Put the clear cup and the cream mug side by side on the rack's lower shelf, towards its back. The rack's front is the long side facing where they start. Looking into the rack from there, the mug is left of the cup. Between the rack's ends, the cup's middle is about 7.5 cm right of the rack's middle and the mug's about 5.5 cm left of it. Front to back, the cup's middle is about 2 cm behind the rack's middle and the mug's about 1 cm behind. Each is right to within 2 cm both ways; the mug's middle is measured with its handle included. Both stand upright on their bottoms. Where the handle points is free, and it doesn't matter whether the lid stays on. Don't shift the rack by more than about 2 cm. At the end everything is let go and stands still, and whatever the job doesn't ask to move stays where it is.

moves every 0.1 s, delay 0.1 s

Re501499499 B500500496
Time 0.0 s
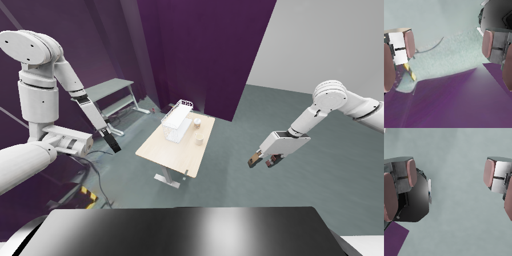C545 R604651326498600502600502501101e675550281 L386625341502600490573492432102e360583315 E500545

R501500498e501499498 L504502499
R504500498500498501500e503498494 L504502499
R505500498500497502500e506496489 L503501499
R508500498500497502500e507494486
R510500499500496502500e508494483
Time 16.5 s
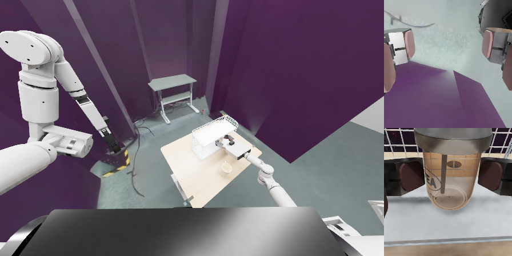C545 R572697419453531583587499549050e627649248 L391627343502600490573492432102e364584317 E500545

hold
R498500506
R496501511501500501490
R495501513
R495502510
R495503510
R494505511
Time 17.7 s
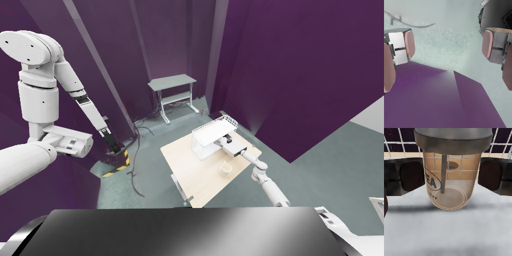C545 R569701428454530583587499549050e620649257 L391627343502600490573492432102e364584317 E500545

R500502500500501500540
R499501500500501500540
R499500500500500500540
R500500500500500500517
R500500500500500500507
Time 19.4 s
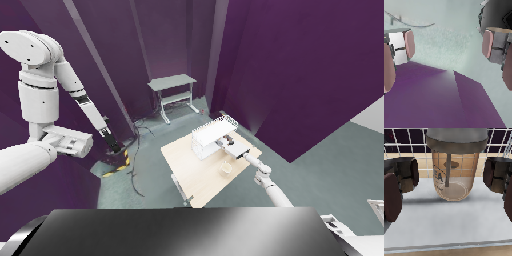C545 R572698421454529584588500548101e624649248 L391627343502600490573492432102e364584317 E500545

R506493490
R506493490
R506493489
R504495491
R502498496
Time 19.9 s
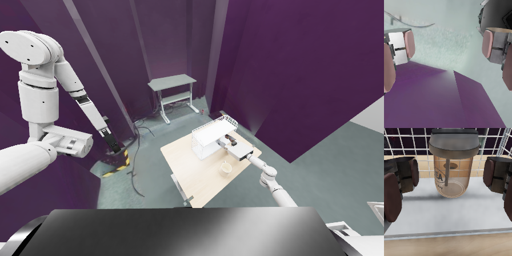C545 R575694415454529584588500548101e629648243 L391627343502600490573492432102e364584317 E500545

hold
hold
hold
R498500496e501500497
R495501484500499501500e500500485
R491501467e498500470
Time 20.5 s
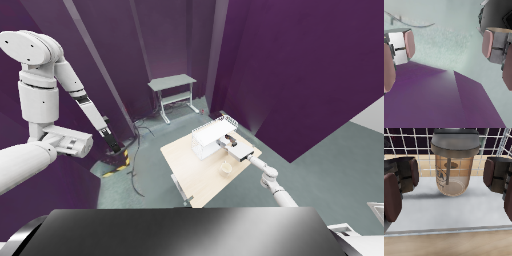C545 R574695412453530583587500549101e629648237 L391627343502600490573492432102e364584317 E500545

R490501453499499502500e496498456
R490498442e495495445
R492494435499500502500e494490437
R494490430e493483432
R499484429e493476431
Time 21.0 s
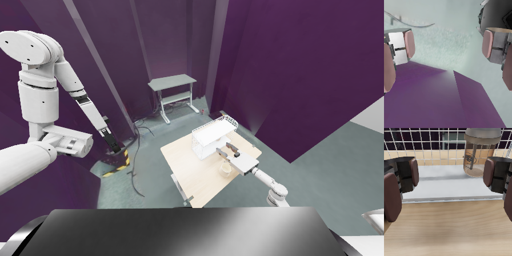C545 R576690381453529583587502549101e631642210 L395625345502600490572492431102e368583319 E500545

R501479432e493470432
R503477436500501499500e494465437
R505476443e494462443
R504477451499501498500e495463453
R504479461499501497500e496466462
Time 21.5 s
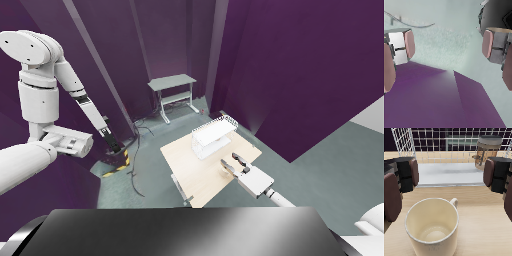C545 R577676349454529584588501548101e628627180 L395625345502600490572492431102e368583319 E500545

R502483471e497474473
R502490484e498485486
R501497494e499495495
hold
hold
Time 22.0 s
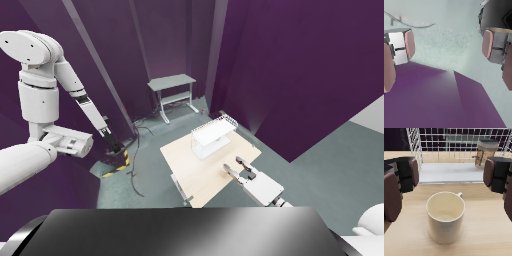C545 R578672342455531584588500548101e626618171 L395625345502600490572492431102e368583319 E500545

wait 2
R502508499500499499500e500501501
R506527495499499498500e491505502
R509545489e480509503
R509552486e474511505
R506550484e473512507
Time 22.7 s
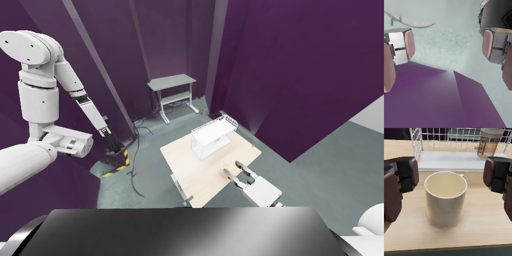C545 R580688337454532583587498549101e621620172 L395625345502600490572492431102e368583319 E500545

R504540486500501502500e476510506
R502524491e485506505
R501508498e494502502
hold
hold
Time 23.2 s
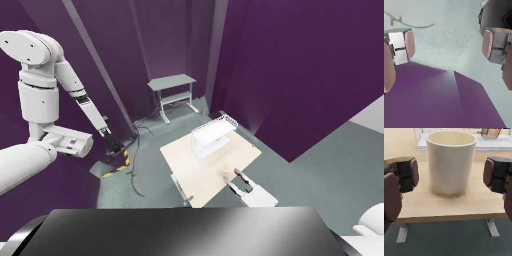C545 R581700333454532583587499549101e613624174 L395625345502600490572492431102e368583319 E500545

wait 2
R497501505
R494502510501501500500
R494501510
R494502510
R494503511
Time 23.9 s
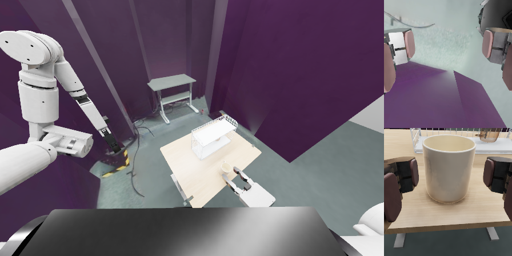C545 R580700337455530584588499548101e611626176 L395625345502600490572492431102e368583319 E500545

R494503512
R495503510
R495501508
R496501508
R498500505500500500460
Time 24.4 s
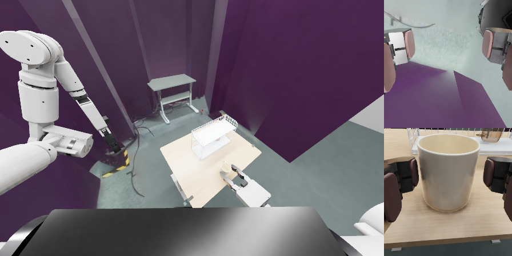C545 R577701342455530584588499548101e611629179 L395625345502600490572492431102e368583319 E500545

R499500501500500500460
R500500500500500500461
R500500500500500500479
R500500500500500500477
R500500500500500500477
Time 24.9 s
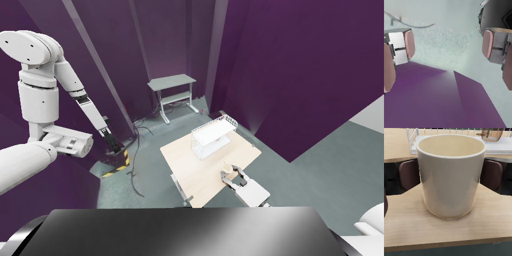C545 R577702343455531584588499547065e611629180 L395625345502600490572492431102e368583319 E500545

R500499500500500500477
R500494500
R500489500
R499487501
R499487501
R499486501
R499486501
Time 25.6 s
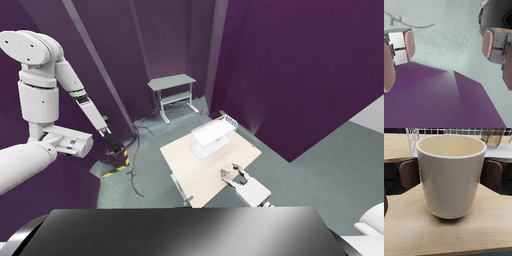C545 R576695344455530584588499547065e612628178 L395625345502600490572492431102e368583319 E500545

R499486501
R499486501
R499486502
R499492501
hold
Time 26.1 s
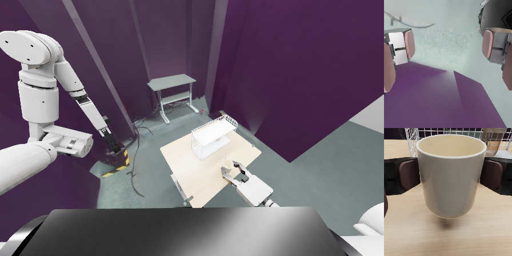C545 R575688345455530584588499547065e615627177 L395625345502600490572492431102e368583319 E500545

hold
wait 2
R499502505e498504505
R495508521e492515517
R490513541500501499490e485528533
R483513558e478534548
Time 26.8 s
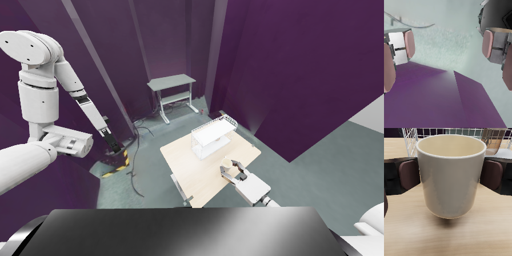C545 R573693352456532584588498547065e612632185 L395625345502600490572492431102e368583319 E500545

R475509570e474536560
R470503576e472532567
R465497575e473525567
R465491568e476517562
R470488553501499501490e481510550
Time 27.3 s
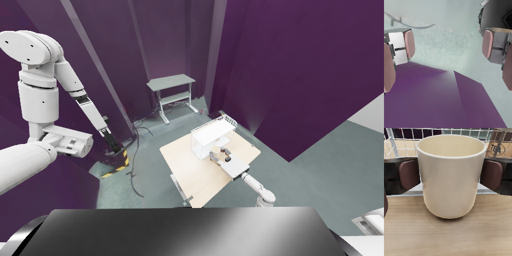C545 R557696389456532584588498547065e600646213 L395625345502600490572492431102e368583319 E500545

R480490533e488504531
R492495513e496501512
R499498503
hold
hold
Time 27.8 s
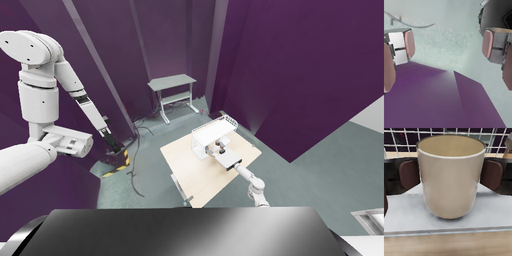C545 R552694397455531584588498548065e595649225 L395625345502600490572492431102e368583319 E500545

hold
R498501505
R495502510
R494502513
R494501511
R494502510
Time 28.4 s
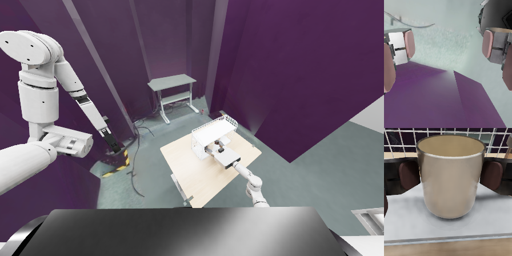C545 R550695402455531584588499547065e595649229 L395625345502600490572492431102e368583319 E500545

R494505511
R494505511
R496505507
R498505504
R499504502
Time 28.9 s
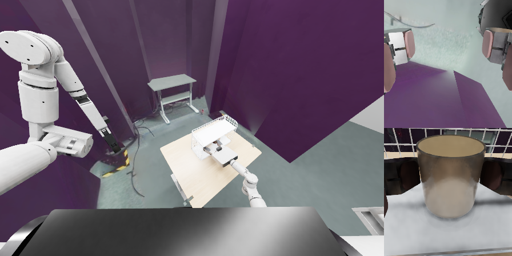C545 R548698406455531584588499548065e593649233 L395625345502600490572492431102e368583319 E500545

R500503501
R500502500500500500540
R500500500500500500540
R500500500500500500526
hold
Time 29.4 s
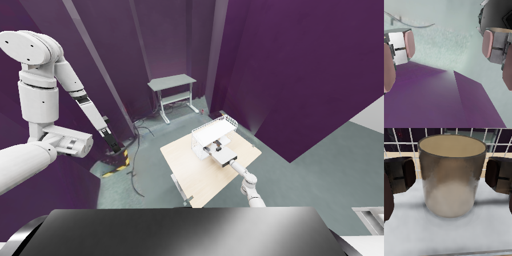C545 R547698406455531584588499548101e593649233 L395625345502600490572492431102e368583319 E500545

hold
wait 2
R502499495
R505498489
R507498488
R507499489
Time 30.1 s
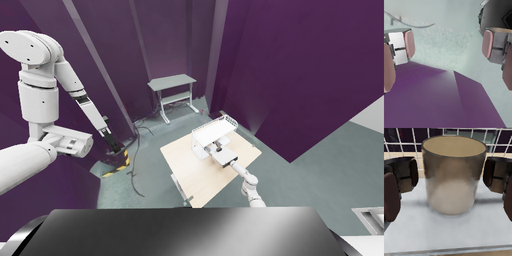C545 R548697403455530584588499548101e593649231 L395625345502600490572492431102e368583319 E500545

R504500493
R503497493
R505493491
R506492490
R506493489
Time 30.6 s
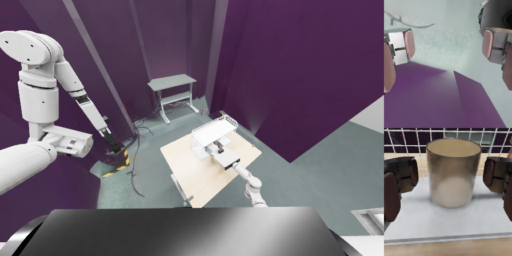C545 R550695399455530584588500547101e594648226 L395625345502600490572492431102e368583319 E500545

R506493489
R506493489
R506493490
R505495492
R502498496
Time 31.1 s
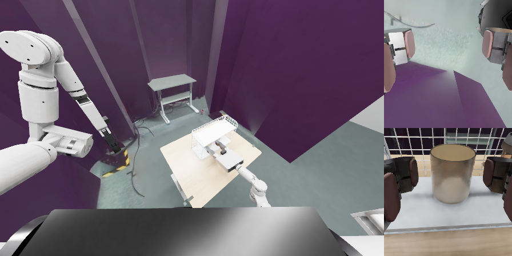C545 R553691394455530584588499547101e597648220 L395625345502600490572492431102e368583319 E500545

hold
hold
hold
R524498488499501501500e512498488
R570487459e535492462
R592473438e550482444
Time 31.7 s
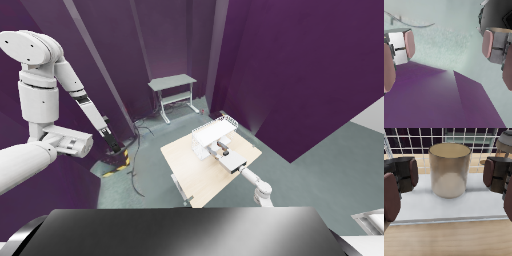C545 R566688386455530584588501547101e602646214 L395625345502600490572492431102e369583319 E500545

R568475447500499498500e542481453
R527490475e519490479
R504500494
R500500500
hold
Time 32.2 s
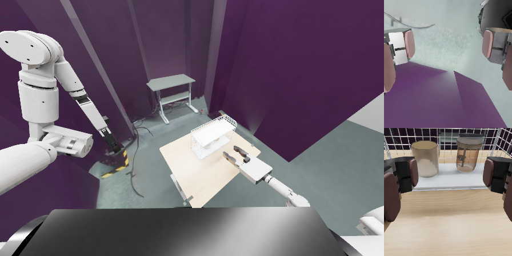C545 R586681373455531584588499547101e615642201 L395625345502600490572492431102e368583319 E500545

hold
hold
hold
hold
hold
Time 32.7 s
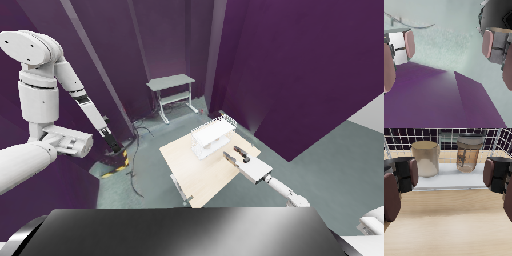C545 R586681373455531584588499547101e615642201 L395625345502600490572492431102e368583319 E500545

hold
hold
hold
hold
hold
